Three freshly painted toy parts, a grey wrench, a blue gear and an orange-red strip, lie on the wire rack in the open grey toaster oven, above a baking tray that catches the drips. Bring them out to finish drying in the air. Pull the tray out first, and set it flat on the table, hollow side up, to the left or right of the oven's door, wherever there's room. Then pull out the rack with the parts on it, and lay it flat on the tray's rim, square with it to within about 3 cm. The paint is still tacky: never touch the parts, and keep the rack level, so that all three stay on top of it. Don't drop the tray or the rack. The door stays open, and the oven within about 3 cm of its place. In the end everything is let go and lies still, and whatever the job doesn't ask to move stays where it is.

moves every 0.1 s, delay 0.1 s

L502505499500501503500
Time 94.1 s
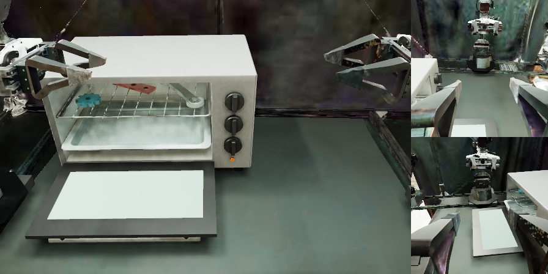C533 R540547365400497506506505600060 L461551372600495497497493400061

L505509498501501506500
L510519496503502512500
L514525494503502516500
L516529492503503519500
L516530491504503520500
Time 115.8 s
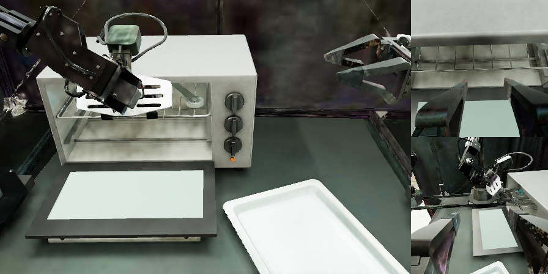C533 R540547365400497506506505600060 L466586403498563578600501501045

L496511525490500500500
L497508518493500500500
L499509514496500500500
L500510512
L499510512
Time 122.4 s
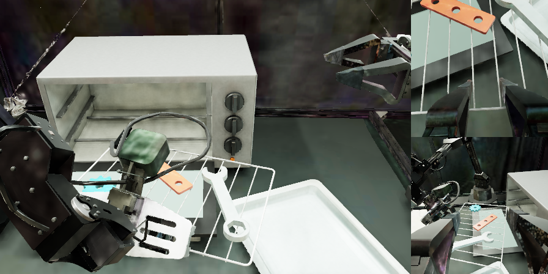C533 R540547365400497506506505600060 L484604341526569568592503462033

L532508485500518498490
L525505488500515498490
L528504493499515498490
L535505496499517498490
L530503499499513498490
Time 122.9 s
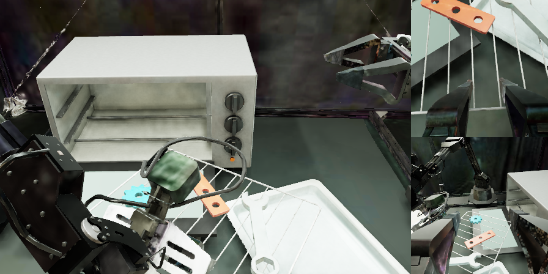C533 R540547365400497506506505600060 L495608336541569559580503441033

L532502501499513498490
L536503501499516498490
L531502501499513498490
L533502502499514498490
L537502501499516498490
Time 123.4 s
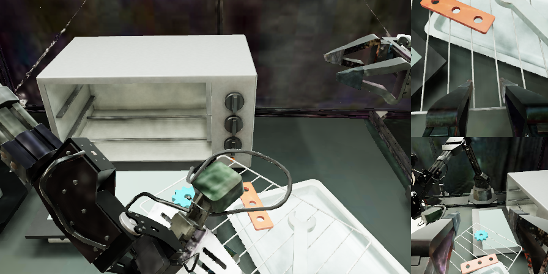C533 R540547365400497506506505600060 L508612336552570550567504425033

L532501500499514498490
L533501502498514497490
L536502501498516498490
L528501500499512498490
L525501503498510497490
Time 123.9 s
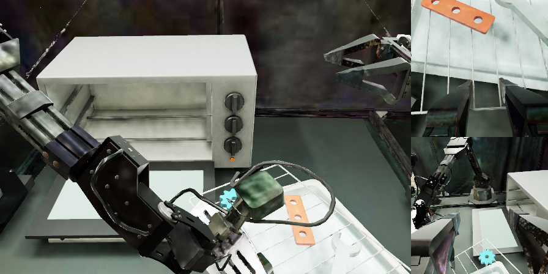C533 R540547365400497506506505600060 L521617337561570536548504412033

L522503503498509497490
L520501502499508498490
L515501505499506498490
L512500505498505498490
L510500505498504498490
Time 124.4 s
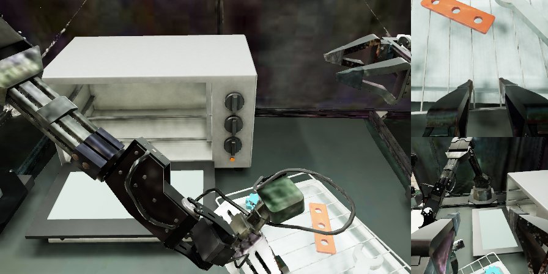C533 R540547365400497506506505600060 L528621338565570529538503407033

L507498503499503498490
L504499503
L501499502
L499501504
L499500506
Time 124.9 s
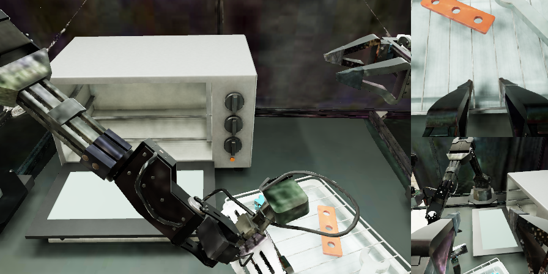C533 R540547365400497506506505600060 L529624340566570527535503406033

L499500505
L499500504
L499499502
L499497501
L499496501
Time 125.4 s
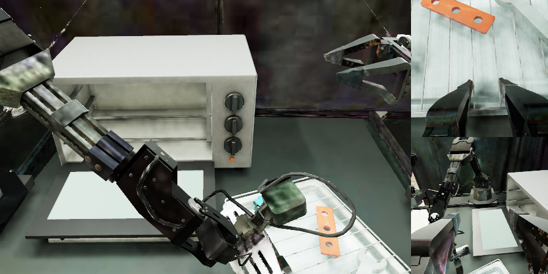C533 R540547365400497506506505600060 L529625341567570527535503406033

L499496500
L499496501
L499496502
L499495501
L500494501
L500494500
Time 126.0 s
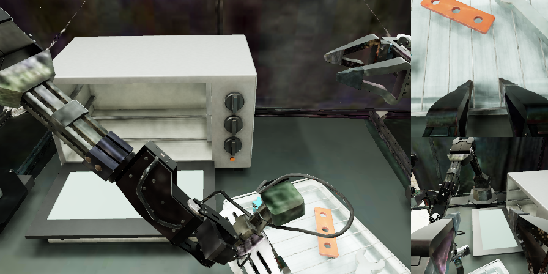C533 R540547365400497506506505600060 L529626341566570527535503406033

L501494500
L501494500
L501495499
L501496499
hold
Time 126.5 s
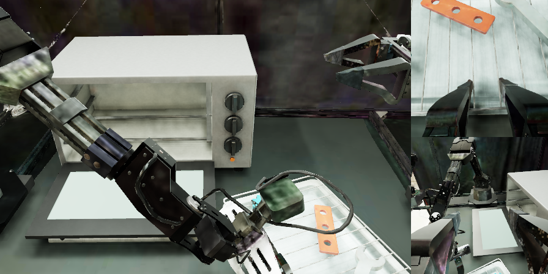C533 R540547365400497506506505600060 L529625342567570526535502406033

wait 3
L500501499
L499502499
L498504499501502499490
L497508498
L497507498
L498507498
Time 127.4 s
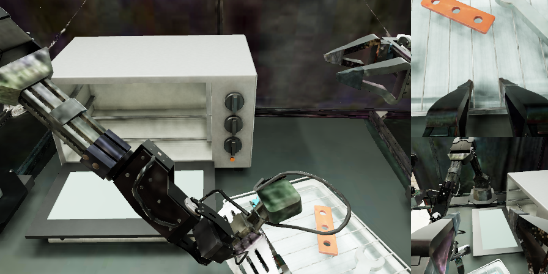C533 R540547365400497506506505600060 L529625342568569526534502406033

L498506498
L498506499
L497507499501501501515
L498506499501501501515
L498506499501501501512
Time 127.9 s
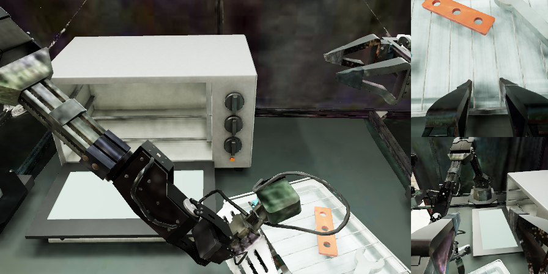C533 R540547365400497506506505600060 L529625342568568526534502406044

L497506499
L497506499
L498506499
L499504498
L498502498
L497500498
L493494497
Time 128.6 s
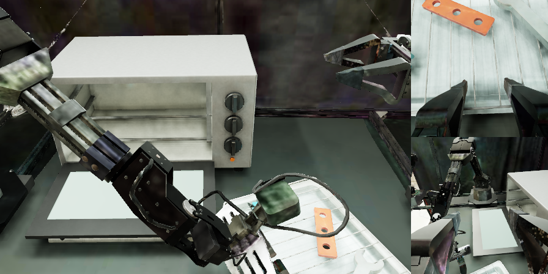C533 R540547365400497506506505600060 L528626342568569526533503406046

L491486496
L486474493
L483463490
L478458488
L474458488
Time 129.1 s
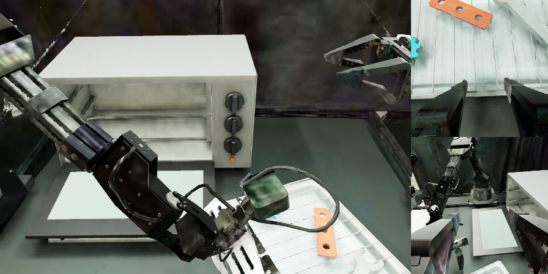C533 R540547365400497506506505600060 L521618339567569526534503406046

L475461489
L477466491
L483475494
L489481496
L494489499
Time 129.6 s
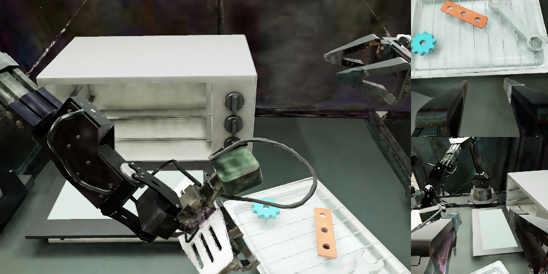C533 R540547365400497506506505600060 L512606335568569526534503406046

L497493500
L499495500
L500496500
L500496500
L500495500
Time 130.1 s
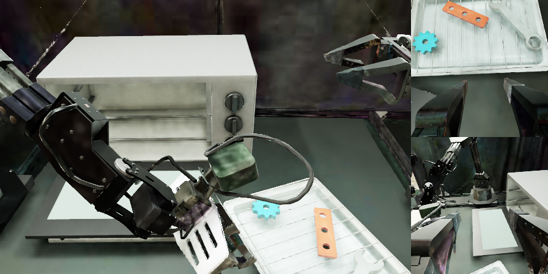C533 R540547365400497506506505600060 L512605336568569526534503406046

L500496500
L500498500
hold
hold
hold
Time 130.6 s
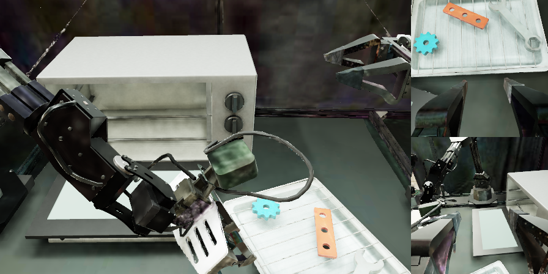C533 R540547365400497506506505600060 L512604336568569526534503406046

hold
hold
hold
hold
hold
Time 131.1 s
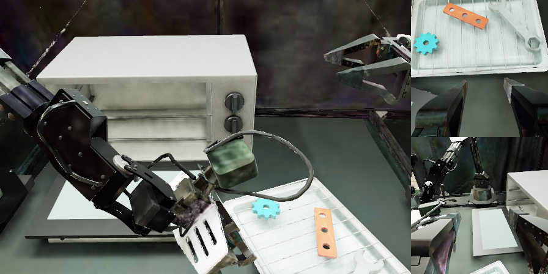C533 R540547365400497506506505600060 L512604336568569526534503406046

hold
hold
hold
hold
hold
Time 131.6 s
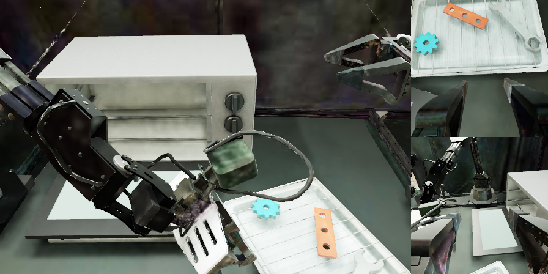C533 R540547365400497506506505600060 L512604336568569526534503406046

done
